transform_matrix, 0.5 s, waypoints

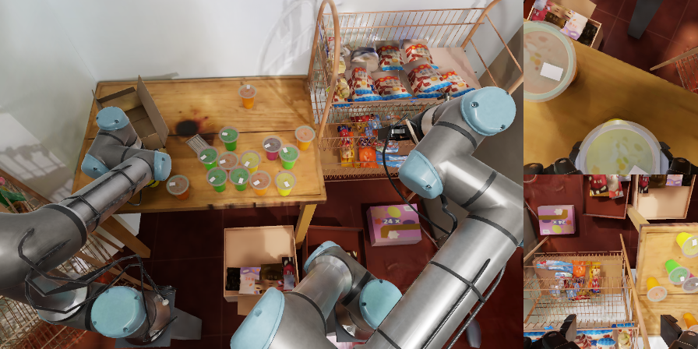R 371 -385 408, 47 1 -88, -1 100 1, 88. L 464 369 80, 0 0 -100, -43 90 0, 75. Camera -91 -28 1066, 48 -1 -88, -2 -100 0
right matrix: -0.882 -0.009 0.471 0.371 -0.003 1.000 0.014 -0.385 -0.471 0.011 -0.882 0.408; gripper: 0.088
left matrix: -0.904 -0.428 -0.003 0.464 -0.428 0.904 0.002 0.369 0.002 0.003 -1.000 0.080; gripper: 0.075

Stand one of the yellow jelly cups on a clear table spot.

left matrix: -0.904 -0.428 -0.002 0.455 -0.428 0.904 0.001 0.358 0.001 0.002 -1.000 0.119; gripper: 0.035
